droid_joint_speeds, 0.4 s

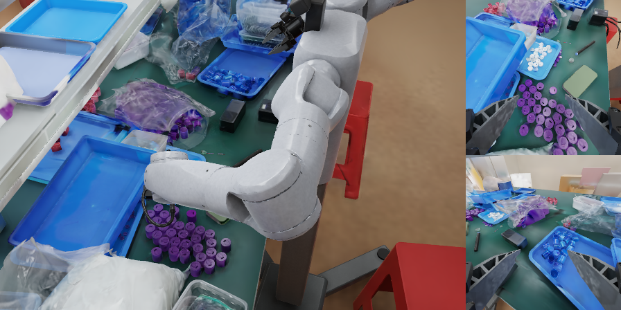R joints -6 31 -27 -92 63 -12 50, 255 -491 194, 71 42 -56, 50 -86 -1, 82. L joints 60 9 -29 -122 -47 17 -31, 299 245 153, 27 -49 -83, -90 -42 -4, 83. Camera -85 931 1024, 23 -69 -68, -95 -32 0

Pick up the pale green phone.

[0.00, 0.00, 0.00, 0.00, 0.00, 0.00, 0.00, 0.01, 0.04, -0.41, -0.08, 0.21, 0.79, -0.32, -0.72, 0.00]
